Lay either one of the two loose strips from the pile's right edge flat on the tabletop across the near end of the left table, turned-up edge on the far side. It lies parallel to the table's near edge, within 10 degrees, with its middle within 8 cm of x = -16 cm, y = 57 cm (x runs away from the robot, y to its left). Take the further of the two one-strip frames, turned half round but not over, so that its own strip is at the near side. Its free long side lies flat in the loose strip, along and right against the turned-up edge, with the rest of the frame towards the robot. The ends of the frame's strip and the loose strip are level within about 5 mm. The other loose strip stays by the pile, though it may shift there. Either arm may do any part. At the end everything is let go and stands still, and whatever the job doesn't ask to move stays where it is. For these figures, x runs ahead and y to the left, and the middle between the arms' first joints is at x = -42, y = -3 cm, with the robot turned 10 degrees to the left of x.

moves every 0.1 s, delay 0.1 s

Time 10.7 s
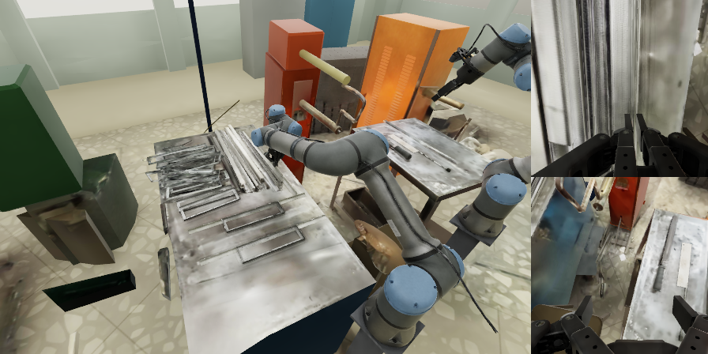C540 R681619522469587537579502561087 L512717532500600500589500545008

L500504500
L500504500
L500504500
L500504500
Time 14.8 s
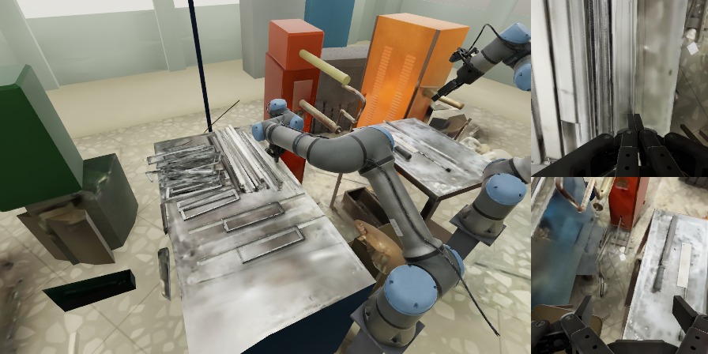C540 R681619522469587537579502561087 L514704527500600500589500545002

L511458471
L506474482
L502487492
hold
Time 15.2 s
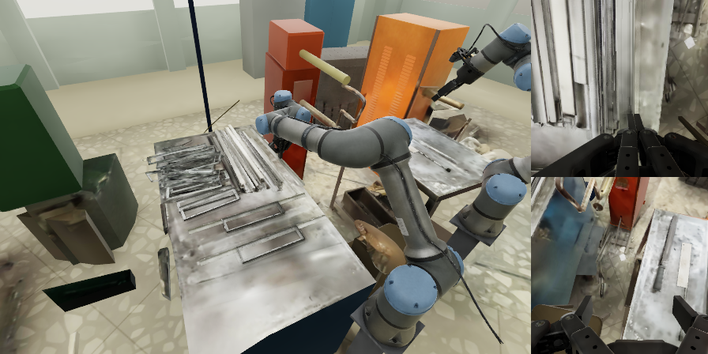C540 R681619522469587537579502561087 L517694519500600500589500545002

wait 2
L497499497500499500498
L489499487500495500498
L478499473500490500498
L467499456500485500498
L460500442500480500498
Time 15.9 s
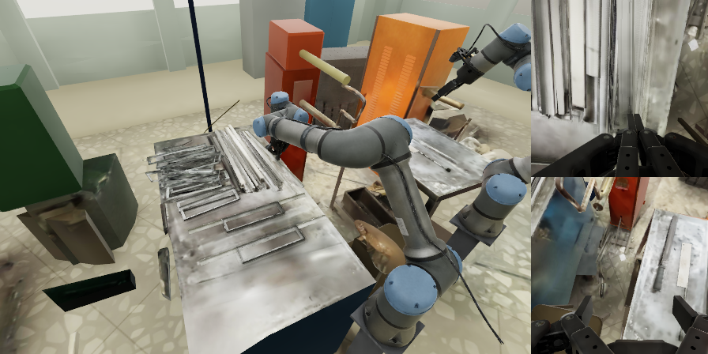C540 R681619522469587537579502561087 L509694508500600500583500556002

L457501427500476500498
L457502415500472501498
L461504404500469501498
L467506396500467500498
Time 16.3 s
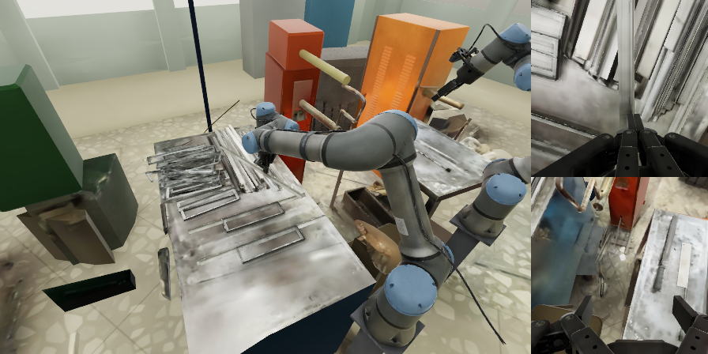C540 R681619522469587537579502561087 L496695482500600500562500578002

L477509390500465500498
L488511388500465500498
L499514389500464500498
L509517393501465500498
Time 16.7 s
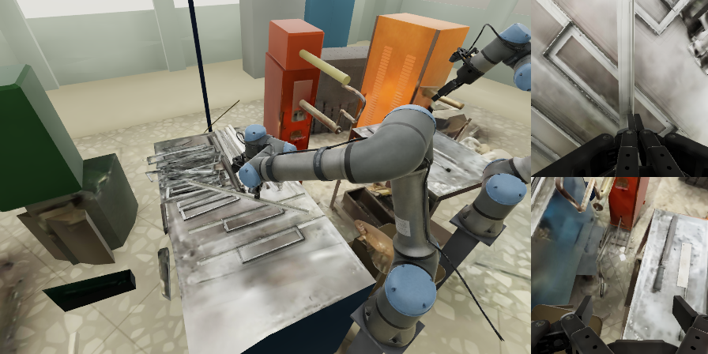C540 R681619522469587537579502561087 L491699442500600499523501597002

L519519399501466500498
L527520409500468501498
L531520419500470500498
L534520431500473500498
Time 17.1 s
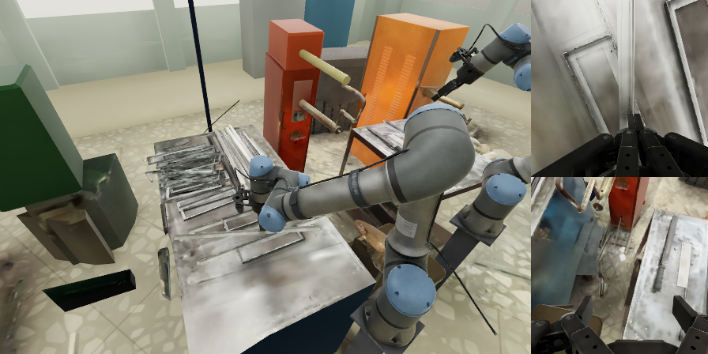C540 R681619522469587537579502561087 L501707405500600500478500598002

L533519443500476500498
L530516457500481500498
L523512470500485500498
L515507482500491500498
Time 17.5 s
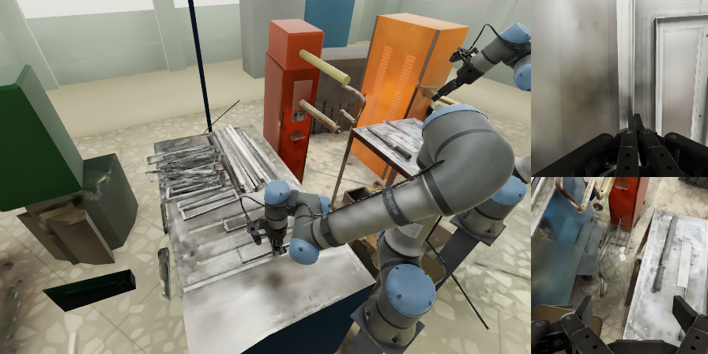C540 R681619522469587537579502561087 L510712390501600500458500591002

L506503493500496500498
L501501498
hold
hold
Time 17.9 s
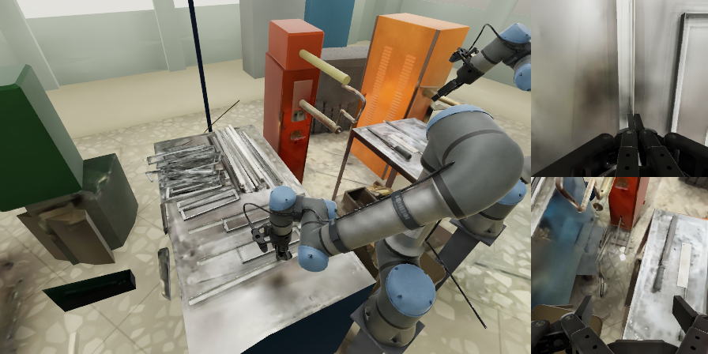C540 R681619522469587537579502561087 L512713389500600500455500589002

hold
L500506500
L500511500
L500514500
L501512500
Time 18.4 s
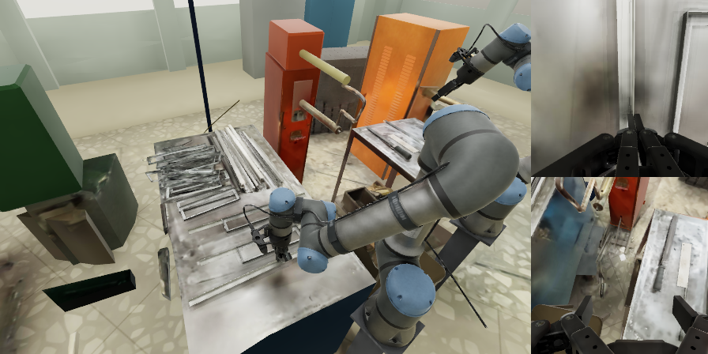C540 R681619522469587537579502561087 L512716389500600500455500589002

L501509500
L501508500
L500506500
L500505500
